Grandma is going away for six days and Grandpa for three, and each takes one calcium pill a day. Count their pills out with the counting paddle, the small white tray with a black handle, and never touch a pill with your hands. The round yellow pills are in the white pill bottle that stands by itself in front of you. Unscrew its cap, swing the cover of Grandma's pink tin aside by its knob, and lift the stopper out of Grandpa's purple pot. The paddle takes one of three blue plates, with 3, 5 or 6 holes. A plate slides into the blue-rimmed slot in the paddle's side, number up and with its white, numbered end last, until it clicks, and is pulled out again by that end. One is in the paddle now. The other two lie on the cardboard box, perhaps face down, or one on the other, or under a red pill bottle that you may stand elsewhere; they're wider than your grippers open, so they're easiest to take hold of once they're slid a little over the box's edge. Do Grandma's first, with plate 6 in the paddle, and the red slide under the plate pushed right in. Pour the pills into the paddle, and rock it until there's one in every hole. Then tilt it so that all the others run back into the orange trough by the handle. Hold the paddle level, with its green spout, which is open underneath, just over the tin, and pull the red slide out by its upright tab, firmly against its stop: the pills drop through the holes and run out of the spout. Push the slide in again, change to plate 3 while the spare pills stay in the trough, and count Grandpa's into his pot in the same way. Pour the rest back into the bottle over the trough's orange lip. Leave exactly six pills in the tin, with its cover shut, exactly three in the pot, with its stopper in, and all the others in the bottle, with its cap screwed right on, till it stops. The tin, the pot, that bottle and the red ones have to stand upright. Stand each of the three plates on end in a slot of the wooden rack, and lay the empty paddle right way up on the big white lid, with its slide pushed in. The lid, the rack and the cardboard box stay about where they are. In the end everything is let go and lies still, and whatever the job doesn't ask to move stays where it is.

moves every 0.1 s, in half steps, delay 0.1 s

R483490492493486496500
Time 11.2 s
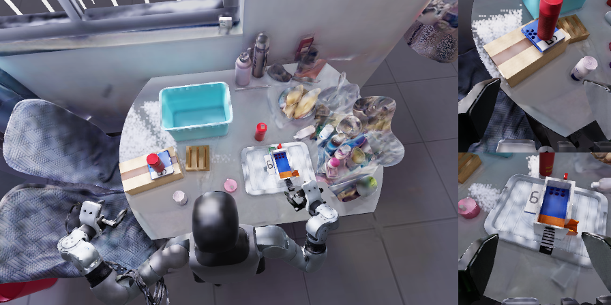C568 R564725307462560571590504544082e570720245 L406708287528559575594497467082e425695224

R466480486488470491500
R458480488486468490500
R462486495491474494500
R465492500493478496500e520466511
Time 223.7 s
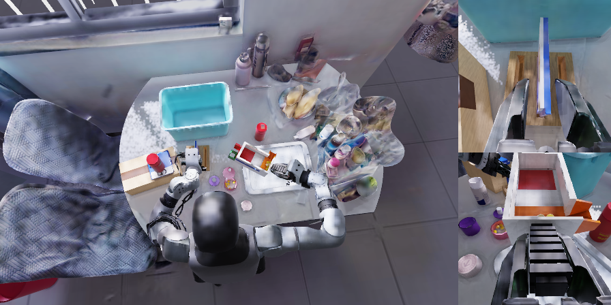C568 R544728327415534541544502590022e580693265 L465746347496561579600501504025e438728279

hold
hold
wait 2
L497464470504502499500
L491428442507502498500
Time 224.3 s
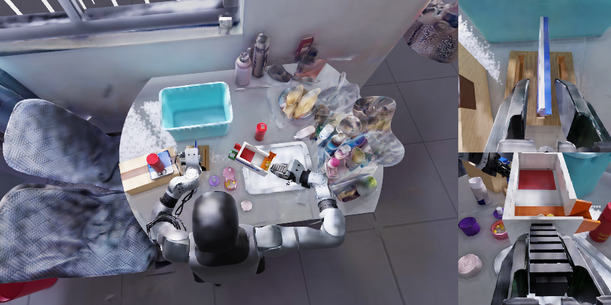C568 R544728327415534541544502590022e580693265 L465746347496561579600501504025e437728278

L476426428517508496500
L467448432525514492500
L461468447528514494500
L461462456534512494540
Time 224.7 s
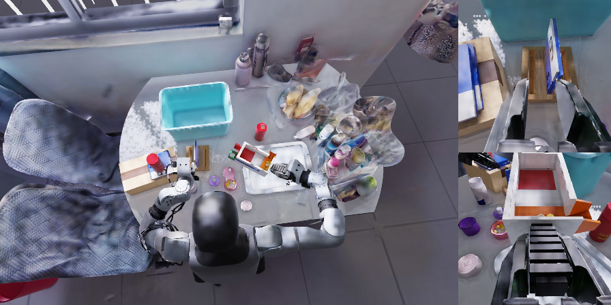C568 R544728327415534541544502590022e580693265 L460738335502555583600499499025e430727267

L454464454536510496540
L447464448537510499539
L437456462536508503519
L428450476534506506508
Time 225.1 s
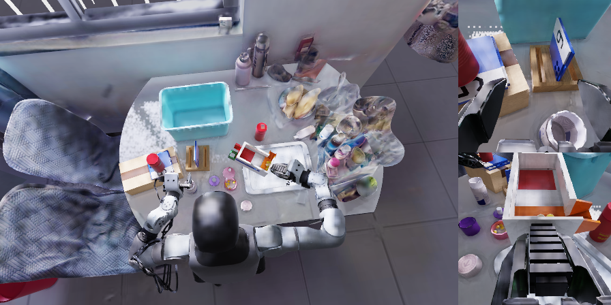C568 R544728327415534541544502590022e580693265 L452736325509542590600495492074e426725246

L424454483528504505500
L439468489519500505500
L448476495513498505500
L454482501507498504500
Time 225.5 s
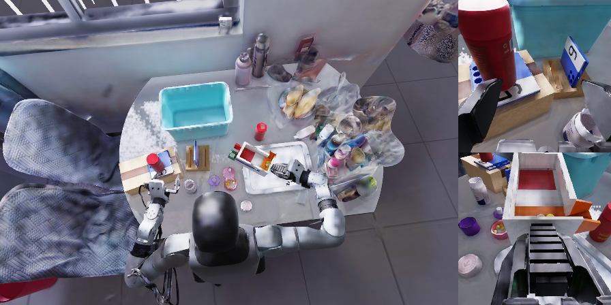C568 R544728327415534541544502590022e580693265 L441730322512529595599498489078e427721233

L452490501
L459492500
L467496498500498502500
L474498498
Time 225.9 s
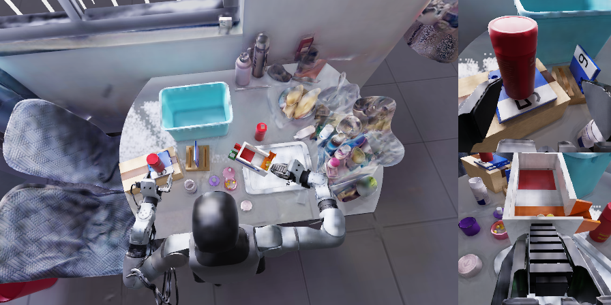C568 R544728327415534541544502590022e580693265 L435727322511526596599500489078e427719233

L478500497
L480500497
L481500495500498500500
L483502496
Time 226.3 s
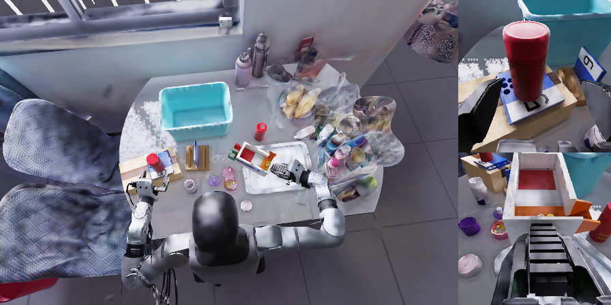C568 R544728327415534541544502590022e580693265 L432726323511526596599500489078e426719233

L481502495
L484504496
L488504497
L493504496
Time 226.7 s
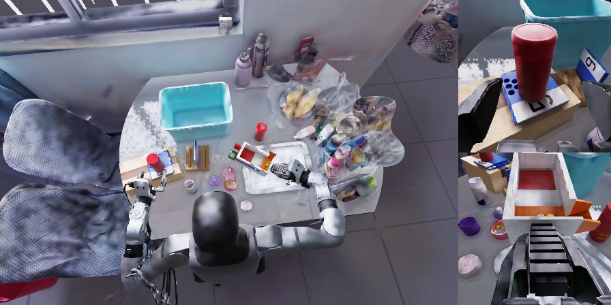C568 R544728327415534541544502590022e580693265 L430726323511525596599499489078e426718233

L493504496
L493504496
L495506497
L495506495
